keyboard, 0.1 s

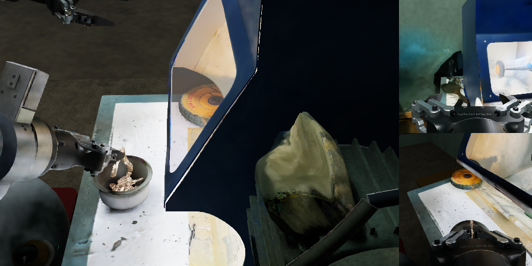R -119 456 574, 40 60 69, 86 0 -50, 6. L -130 326 799, 96 24 -10, -11 1 -99, 103. Camera 546, 0 59 81, 100 0 0

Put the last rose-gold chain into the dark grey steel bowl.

R> f4 k1 x6
